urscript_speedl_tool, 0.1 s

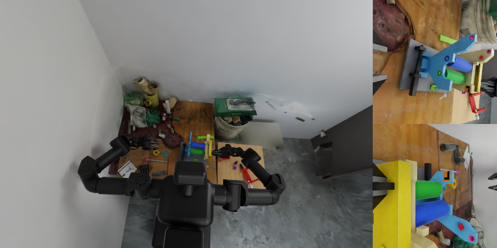R 247 1268 405, -86 50 10, 11 -1 99, 10. L -197 1203 443, 77 63 8, 11 0 -99, 30. Camera 1424, 2 88 47, 100 -2 0

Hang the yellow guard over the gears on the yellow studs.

speedl(in_tool([0.003, -0.001, 0.010, 0.00, 0.00, 0.00]), a=5) # right
rq_move(255) # right
speedl(in_tool([0.000, 0.000, 0.000, 0.00, 0.00, 0.00]), a=5) # left
rq_move(182) # left
